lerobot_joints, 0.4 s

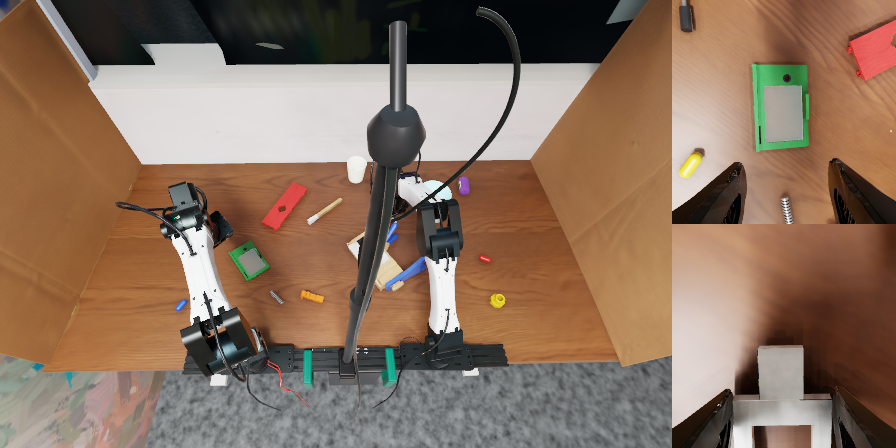R joints 11 134 105 -50 -4 -19, 487 -160 18, 18 11 -98, 48 -88 -1, 45. L joints 22 74 75 -67 8 -18, 279 343 236, 44 5 -90, 57 -78 24, 37. Camera -184 42 995, 55 -2 -84, -2 -100 1
{"right_j1.pos": 10.6, "right_j2.pos": 134.4, "right_j3.pos": 105.3, "right_j4.pos": -49.9, "right_j5.pos": -3.8, "right_j6.pos": -18.7, "right_grip.pos": 50, "left_j1.pos": 22.1, "left_j2.pos": 74.0, "left_j3.pos": 75.5, "left_j4.pos": -66.7, "left_j5.pos": 8.2, "left_j6.pos": -18.1, "left_grip.pos": 41}

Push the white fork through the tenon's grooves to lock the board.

{"right_j1.pos": 19.5, "right_j2.pos": 122.2, "right_j3.pos": 103.0, "right_j4.pos": -37.0, "right_j5.pos": -12.7, "right_j6.pos": -32.5, "right_grip.pos": 36, "left_j1.pos": 13.6, "left_j2.pos": 83.0, "left_j3.pos": 91.0, "left_j4.pos": -68.7, "left_j5.pos": 26.5, "left_j6.pos": -54.2, "left_grip.pos": 42}
